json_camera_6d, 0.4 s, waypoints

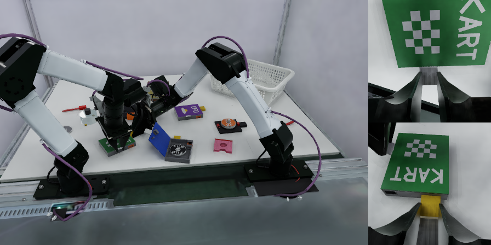R -191 34 997, -78 50 -37, -60 -46 66, 24. L -221 80 901, -21 62 75, 81 -33 49, 22. Camera 607, 0 -83 -56
{"right": {"position": [-0.191, 0.034, 0.997], "rotation": [-0.163, -0.736, -0.656, -0.598, -0.455, 0.660], "gripper": 0.024}, "left": {"position": [-0.221, 0.080, 0.901], "rotation": [-0.554, -0.709, 0.435, 0.807, -0.329, 0.491], "gripper": 0.022}}

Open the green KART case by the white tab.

{"right": {"position": [-0.191, 0.036, 0.995], "rotation": [-0.164, -0.734, -0.659, -0.596, -0.459, 0.659], "gripper": 0.000}, "left": {"position": [-0.231, 0.037, 0.879], "rotation": [-0.546, -0.665, 0.509, 0.820, -0.301, 0.487], "gripper": 0.016}}
